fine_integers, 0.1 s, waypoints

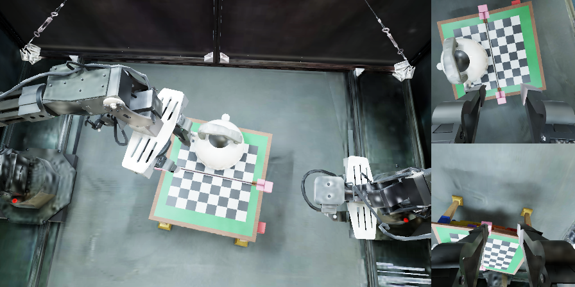R -45 -253 221, 7 36 -93, -100 0 -8, 34. L 8 51 330, -7 -29 -95, -94 35 -3, 44. Camera -184 -12 924, 35 0 -94, 4 -100 1
-4526,-25280,22080,-20072,19724,2938,3420,799,5056,32960,16473,-23839,2922,4389

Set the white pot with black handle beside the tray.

-4631,-25333,22104,-19950,19790,3047,3363,-2171,8008,34524,16141,-23952,3092,4480
